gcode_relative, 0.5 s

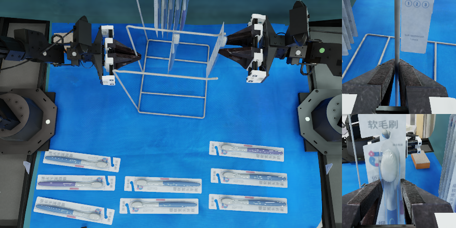R 128 -98 238, 9 100 -3, 100 -9 -2, 18. L 153 113 135, 7 -98 -17, -100 -7 -2, 2. Camera -162 28 768, 24 -1 -97, 0 -100 1

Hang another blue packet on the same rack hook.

T1 G91 G1 X1.2 Y12.2 Z-6.6 A0.0 B0.0 C0.0 S5.3
T2 G91 G1 X0.0 Y0.0 Z0.0 A0.0 B0.0 C0.0 S0.0
